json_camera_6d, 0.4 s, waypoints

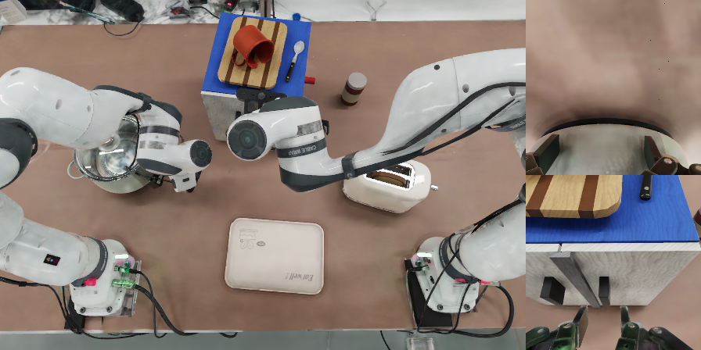R 3 -134 878, 9 -21 97, 99 12 -7, 36. L -366 -22 1068, -60 9 80, -32 89 -33, 85. Camera 1036, 0 -35 -94
{"right": {"position": [0.003, -0.134, 0.878], "rotation": [0.103, -0.970, -0.219, 0.990, 0.120, -0.067], "gripper": 0.036}, "left": {"position": [-0.366, -0.022, 1.068], "rotation": [0.737, 0.452, 0.503, -0.317, 0.888, -0.333], "gripper": 0.085}}

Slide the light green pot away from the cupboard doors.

{"right": {"position": [-0.003, -0.137, 0.881], "rotation": [0.118, -0.965, -0.234, 0.989, 0.134, -0.055], "gripper": 0.035}, "left": {"position": [-0.377, -0.030, 1.066], "rotation": [0.730, 0.444, 0.519, -0.307, 0.892, -0.331], "gripper": 0.085}}
